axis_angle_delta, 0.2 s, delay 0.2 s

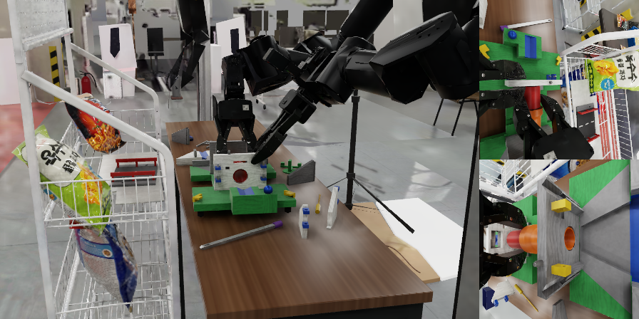R 465 -53 75, 5 54 -84, -100 9 0, 40. L 433 -12 118, 63 -2 -77, -10 -99 -6, 12. Camera 698 1046 438, -20 -94 -29, -98 21 0

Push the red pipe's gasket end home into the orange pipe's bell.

right gripper: 2.0
left position: -0.1 -0.4 0.0; rotation: -0.92 0.40 -0.05 0.1; gripper: 0.0
